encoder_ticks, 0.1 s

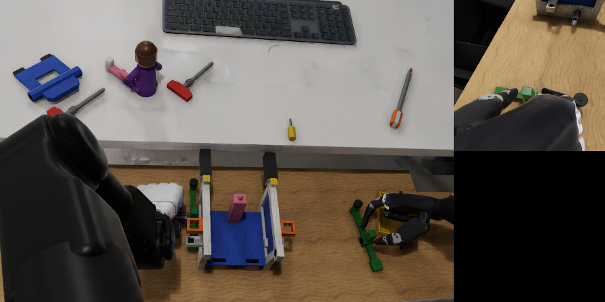R joints -26 -32 18 35 -19 -15 43, 410 -200 -82, -36 63 -69, 92 38 -13, 32, tips -22 89 167, -23 141 175, -27 102 120, -46 104 116, -64 103 111. L joints -70 24 -135 9 -64 20 59, 429 155 -103, 7 -31 -95, 100 7 5, 17, tips -5 95 163, -4 135 174, 7 99 121, 26 105 118, 44 109 116. Camera 8 192 713, 57 -13 -81, -2 -99 14
1755,1687,2253,2444,1836,1881,2533,32,-22,89,167,-23,141,175,-27,102,120,-46,104,116,-64,103,111,1256,2325,508,2147,1316,2280,2714,17,-5,95,163,-4,135,174,7,99,121,26,105,118,44,109,116

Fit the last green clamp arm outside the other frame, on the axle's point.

1758,1689,2256,2446,1828,1881,2526,14,-22,93,166,-23,134,174,-27,102,120,-46,104,116,-64,103,111,1256,2325,508,2147,1316,2280,2714,0,-5,94,163,-4,134,173,7,99,122,26,105,118,44,109,116
